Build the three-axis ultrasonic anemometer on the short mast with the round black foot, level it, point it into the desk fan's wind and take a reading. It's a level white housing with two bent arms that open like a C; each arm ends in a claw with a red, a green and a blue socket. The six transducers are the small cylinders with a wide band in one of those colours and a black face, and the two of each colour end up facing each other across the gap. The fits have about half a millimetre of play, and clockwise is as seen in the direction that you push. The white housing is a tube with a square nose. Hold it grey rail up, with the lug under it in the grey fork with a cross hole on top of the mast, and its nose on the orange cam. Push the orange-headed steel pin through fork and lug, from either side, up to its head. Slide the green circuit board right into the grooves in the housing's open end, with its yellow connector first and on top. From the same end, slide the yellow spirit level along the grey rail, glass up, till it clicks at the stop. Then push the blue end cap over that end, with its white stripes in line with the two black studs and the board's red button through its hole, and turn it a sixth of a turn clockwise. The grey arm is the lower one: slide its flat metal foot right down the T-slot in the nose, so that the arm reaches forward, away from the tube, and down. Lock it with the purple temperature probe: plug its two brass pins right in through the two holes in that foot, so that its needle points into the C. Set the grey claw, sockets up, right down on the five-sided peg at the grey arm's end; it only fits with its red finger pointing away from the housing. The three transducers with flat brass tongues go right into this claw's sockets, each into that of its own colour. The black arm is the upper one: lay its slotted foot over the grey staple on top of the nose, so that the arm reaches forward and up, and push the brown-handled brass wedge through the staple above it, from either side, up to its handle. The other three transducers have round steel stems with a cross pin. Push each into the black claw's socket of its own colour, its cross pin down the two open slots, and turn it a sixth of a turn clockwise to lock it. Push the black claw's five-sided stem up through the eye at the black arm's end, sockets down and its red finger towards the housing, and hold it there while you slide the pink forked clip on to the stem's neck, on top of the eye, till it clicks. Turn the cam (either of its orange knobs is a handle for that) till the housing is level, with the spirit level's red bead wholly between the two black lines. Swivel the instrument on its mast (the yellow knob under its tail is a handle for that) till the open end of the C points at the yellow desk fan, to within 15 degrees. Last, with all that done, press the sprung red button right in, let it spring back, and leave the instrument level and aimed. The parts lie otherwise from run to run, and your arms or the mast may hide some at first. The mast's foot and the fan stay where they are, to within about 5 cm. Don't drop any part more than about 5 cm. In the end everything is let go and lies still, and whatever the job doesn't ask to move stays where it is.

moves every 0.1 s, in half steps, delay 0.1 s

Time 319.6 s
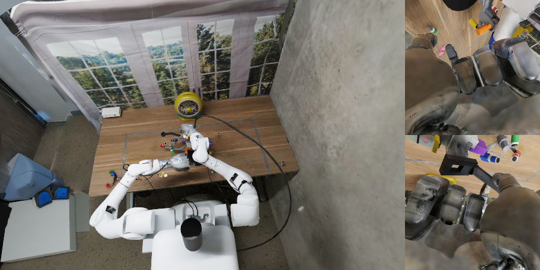C557 R460787438457590504486498401010e551779354 L478810394532590530577457547018e376772307

R504490500496502528492
R504492500494502528492
R506494498494502528492
R506492500494504528492
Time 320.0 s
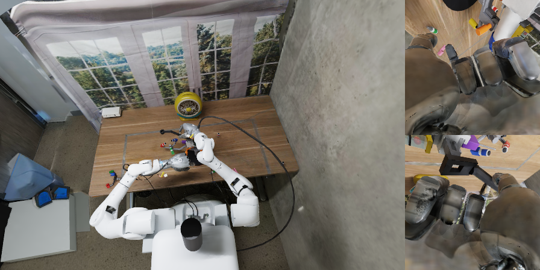C557 R460784438442581502487494401010e551784348 L478810394532590530577457547018e376772307

R506500500497502518492
R504506500498502506492
hold
hold
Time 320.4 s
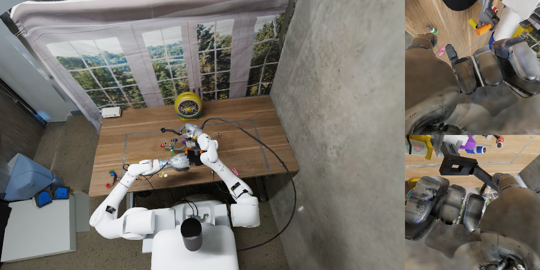C557 R461784438434575502486491401010e551788343 L478810394532590530577457547018e376772307

R496500498
R496500498
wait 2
R496502498
R496504500502498500492
R498506498
R502508498
